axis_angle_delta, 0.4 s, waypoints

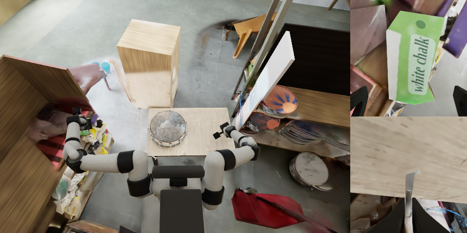R 470 -407 56, 32 -24 -92, 87 46 19, 7. L 409 608 246, 35 26 -90, 28 -95 -16, 89. Camera -158 27 1344, 51 -2 -86, -1 -100 2

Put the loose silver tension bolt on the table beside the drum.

right position: -0.5 0.6 -3.4; rotation: 0.83 0.24 0.51 1.1; gripper: 0.0
left position: 0.0 0.0 0.0; gripper: 9.0
